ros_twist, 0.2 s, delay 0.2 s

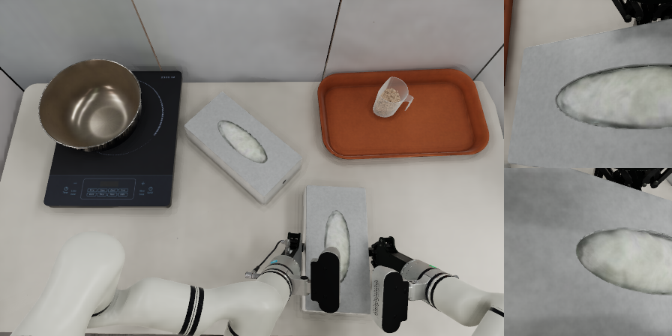R 298 -222 36, 44 28 -85, 89 0 46, 0. L 306 -75 39, 46 -28 -84, -88 0 -48, 0. Camera 158 -1 858, 37 3 -93, 1 -100 -3

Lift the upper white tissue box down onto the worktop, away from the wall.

right_twist: {linear: {x: 0.012, y: -0.026, z: 0.093}, angular: {x: -0.01, y: 0.37, z: 0.20}}
right_gripper: {position: 0.000}
left_twist: {linear: {x: 0.003, y: 0.036, z: -0.004}, angular: {x: 0.00, y: 0.00, z: 0.00}}
left_gripper: {position: 0.000}
